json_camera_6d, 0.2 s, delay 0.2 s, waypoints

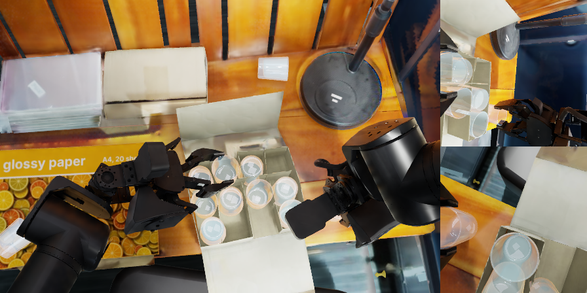R 218 109 925, 0 29 96, -49 -83 25, 44. L 3 43 909, 91 -12 40, 26 92 -30, 45. Camera 974, 0 -29 -96
{"right": {"position": [0.218, 0.109, 0.925], "rotation": [-0.870, 0.472, -0.146, -0.494, -0.832, 0.251], "gripper": 0.044}, "left": {"position": [0.003, 0.043, 0.909], "rotation": [0.334, -0.372, -0.866, 0.257, 0.920, -0.296], "gripper": 0.045}}

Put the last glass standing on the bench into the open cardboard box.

{"right": {"position": [0.219, 0.109, 0.925], "rotation": [-0.870, 0.473, -0.142, -0.493, -0.833, 0.250], "gripper": 0.032}, "left": {"position": [0.002, 0.045, 0.918], "rotation": [0.333, -0.371, -0.867, 0.256, 0.920, -0.295], "gripper": 0.035}}
